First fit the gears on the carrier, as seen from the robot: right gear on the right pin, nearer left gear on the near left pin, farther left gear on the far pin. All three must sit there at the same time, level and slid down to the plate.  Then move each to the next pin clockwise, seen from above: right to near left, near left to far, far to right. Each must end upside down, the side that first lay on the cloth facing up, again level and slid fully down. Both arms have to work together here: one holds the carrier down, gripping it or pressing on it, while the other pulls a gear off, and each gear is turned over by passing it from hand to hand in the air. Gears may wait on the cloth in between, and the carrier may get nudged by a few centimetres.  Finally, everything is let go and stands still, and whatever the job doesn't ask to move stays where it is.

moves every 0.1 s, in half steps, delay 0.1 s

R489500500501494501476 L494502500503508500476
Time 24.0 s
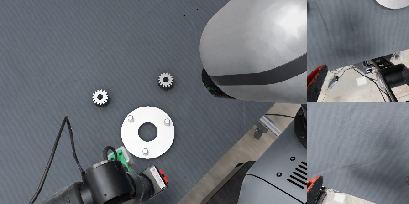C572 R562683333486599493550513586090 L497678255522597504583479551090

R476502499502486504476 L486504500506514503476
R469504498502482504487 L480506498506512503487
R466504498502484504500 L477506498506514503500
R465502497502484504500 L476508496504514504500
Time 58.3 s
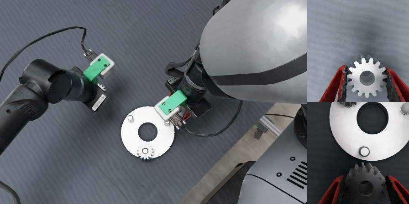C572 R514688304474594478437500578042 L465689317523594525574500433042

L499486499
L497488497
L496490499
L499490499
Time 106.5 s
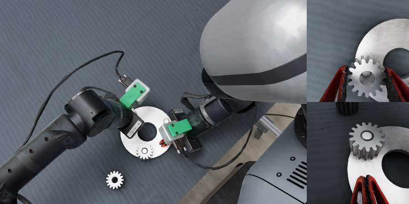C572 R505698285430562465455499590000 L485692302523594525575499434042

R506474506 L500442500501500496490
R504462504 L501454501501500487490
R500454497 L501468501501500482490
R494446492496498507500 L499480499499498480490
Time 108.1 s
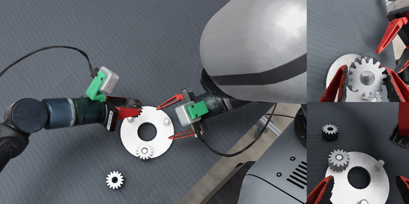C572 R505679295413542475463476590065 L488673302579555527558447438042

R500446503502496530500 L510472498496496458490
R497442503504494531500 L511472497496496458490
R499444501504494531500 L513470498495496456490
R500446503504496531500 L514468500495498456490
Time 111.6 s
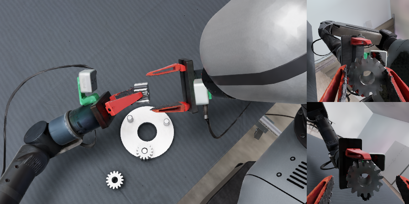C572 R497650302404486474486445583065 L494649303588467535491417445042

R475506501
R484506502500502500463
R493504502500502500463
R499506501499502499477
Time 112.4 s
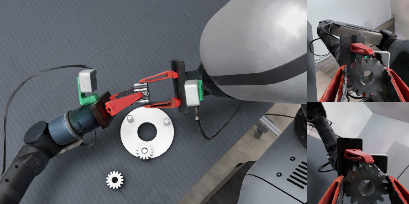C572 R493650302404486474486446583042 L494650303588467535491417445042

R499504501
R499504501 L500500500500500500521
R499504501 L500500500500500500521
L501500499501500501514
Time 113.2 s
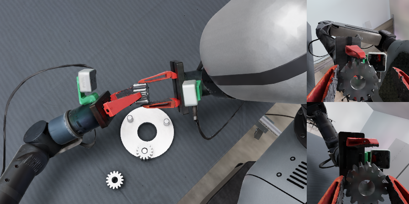C572 R493652303404488475485446583042 L494649303588466535490417445062

R500496500
hold
R510496501 L489504497
R518496501 L477506498
R524500501500500497490 L476512494499498510500
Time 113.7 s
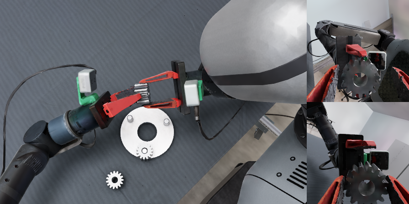C572 R494651302404487475486446583042 L493649302588466534489418444062

R523508502501500493490 L477516489499500518500
R518516504501500484490 L480518484499500524500
R514522505501500476490 L485520481501500528500
R513518504499498475490 L488520478501500531500
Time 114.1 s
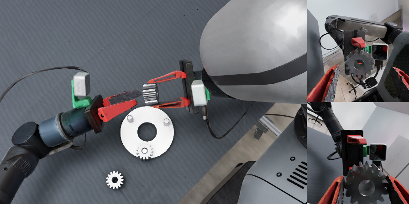C572 R498653303403495475481447582042 L491653300592477532500418443062

R511514503501498476490 L487518476499500530500
R511516503502498477490 L485518478499500530500
R510516501502498477490 L487518479501500531500
R510518504501500476490 L487518479501500531500
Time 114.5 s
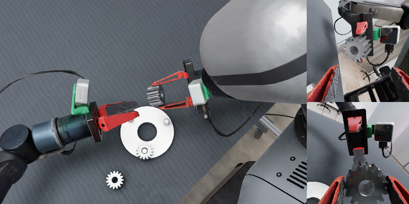C572 R500657303404511475473450582042 L490657296595495531514419443062

R510516504501500476490 L488516478501500528500
R510516501502498477490 L488518478501500528500
R508514500502498477490 L488518478501500531500
R508516500502498477490 L485518478501500531500
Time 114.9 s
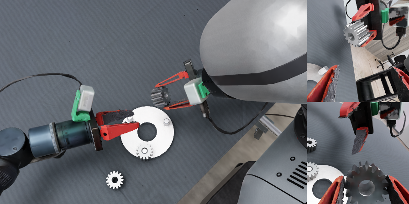C572 R503662304408529475464454581042 L490661292595514529529424442062

R508512497501496479490 L485516478502500530500
R508514497499498477490 L488516478502500530500
R507514498502498477490 L488516478501500528500
R506514497502498477490 L488516478501500528500
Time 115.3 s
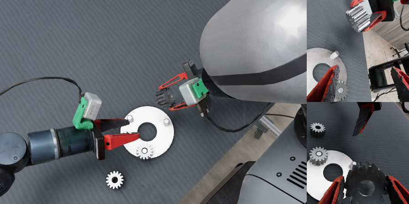C572 R506667305416548476455462581042 L488666287589537527545434440062

R507512498501498479490 L488518478502500530500
R508514497501498479490 L490516479502502530500
R507516498501498476490 L491516478501500528500
R506516497501498476490 L490516479502500530500
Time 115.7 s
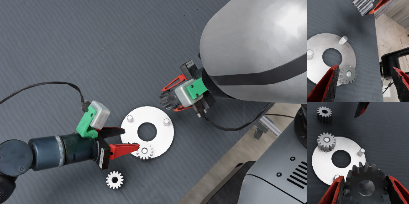C572 R509671305426562476448469580042 L487671282580554526557445439062

R504516501502498477490 L489516476502502530500
R506518503502498477490 L491516478501502528500
R506518503502500477490 L492516476501500528500
R504518501501500476490 L492516476502502530500
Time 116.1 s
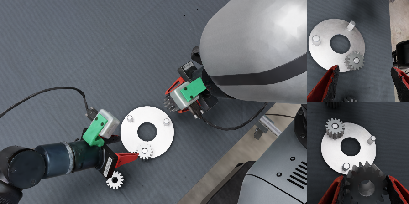C572 R511674306436573476443477579042 L486674279569568526565457437062

R506520500501498476490 L492518473501502528500
R504518504504500476490 L494518475501502528500
R506518503504500476490 L495516476501502525500
R500510500501500487490 L500510483500502514500
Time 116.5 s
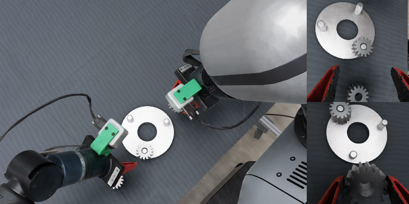C572 R514679306452585477439487578042 L484678275551582526572476435062

R500510500501500487490 L498512484500500514500
R506516503501500482490 L495516482499500518500
R501514501501500484490 L499514480498502517500
R499512501501500484490 L498512482499500516500
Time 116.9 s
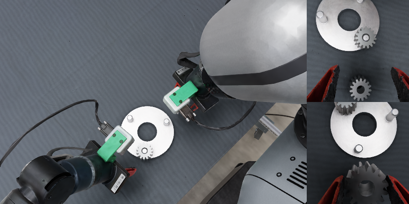C572 R515681306462590477438493578042 L483681272540588526574485434062

R501512501501500484490 L501512484500500514500
R500510500501500484490 L501512484500500514500
R500510500500502486490 L500510486499500513500
R497506500501502493490 L504506490499500507500
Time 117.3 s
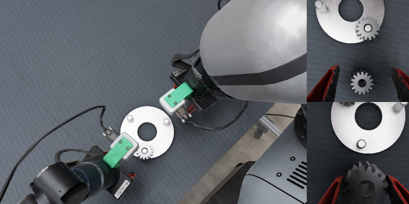C572 R516684306471593478437499578042 L482683269530592526575494434062

R496506499 L506508494499500504500
R494508497 L506510497499500504500
R496510496 L506510497499500504500
R496510496 L506510497499500504500
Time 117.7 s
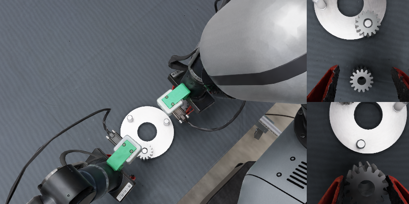C572 R515684306472594479438499578042 L482684269526593526575498434062

R498510496 L506510497500500503500
R498508496 L507508498500500503500
R499506499 L506506497
R497506497 L506506500
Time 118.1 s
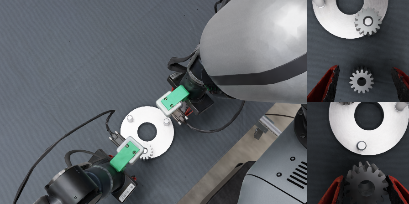C572 R515685306473594479438500578042 L482686268523594526575500434062

R497506497 L504506501
R496506496 L504506501
R497508497 L503506503
R497508497 L503506503
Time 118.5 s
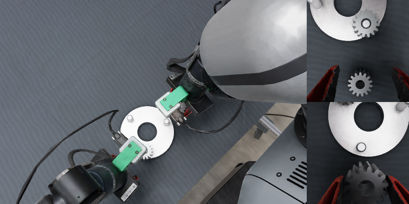C572 R514686306472594479438499578042 L483686269523594526574500433062

R497508497 L503506503
R497506494 L503508503
R497506494 L503508503
R496506496 L503508503
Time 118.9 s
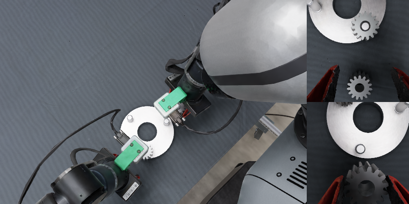C572 R514687305472594479438499578042 L484687269523594526574500433062

R497506497 L501508501
R499506499 L497506500
R499504499 L499504499
hold
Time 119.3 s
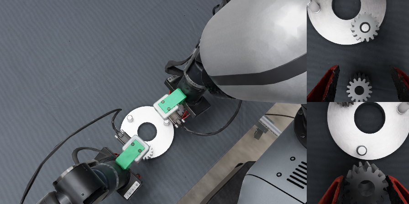C572 R514687305473594479438500578042 L485688270523594526574500433062

hold
R496504493
R490504488
R487504485
R487504485
R487504485
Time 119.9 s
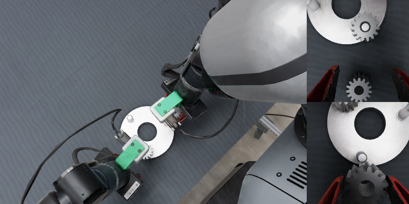C572 R512688303473594479438500578042 L485688270523594526575500433062

R486504486
R484504485
R486504486
R490506488
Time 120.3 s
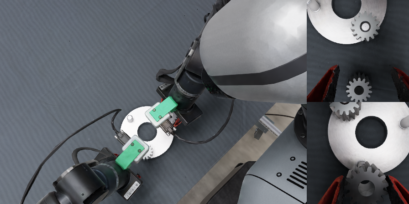C572 R509689300473594479437500578042 L485688269523594526575500433062

R491510492
R496514496
R499514499
R501510499
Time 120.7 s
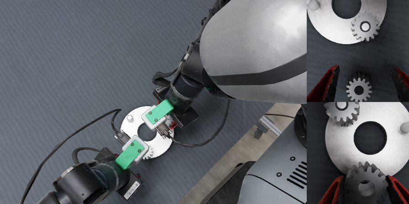C572 R507690299473594479438499578042 L485688269523594526575500434062

R500510500
R500512500
R500512500
R500510500
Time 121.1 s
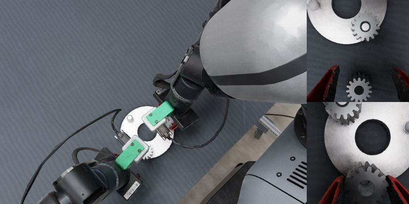C572 R507692299473594479438500578042 L485688269523594526575500434062

R500510500
R500510500
R500510500
R500510500
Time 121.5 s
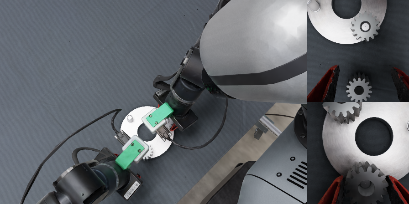C572 R507694299473594479438500578042 L485688269523594526575500434062

R499508501
R499508501
R500510500
R500510500
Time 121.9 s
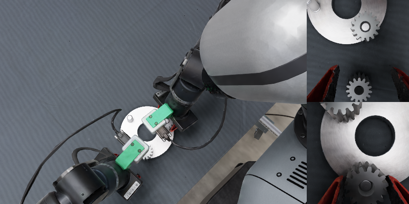C572 R507695299473594479438500578042 L485688270523594526575500434062

R500510500
R500508500
R500506500
hold
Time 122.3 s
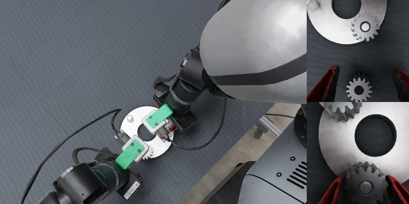C572 R507697299473594479438500578042 L485688270523594526575500434062

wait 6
R499502501499500499521
R499502501499500499521
R503502503501500499514
hold
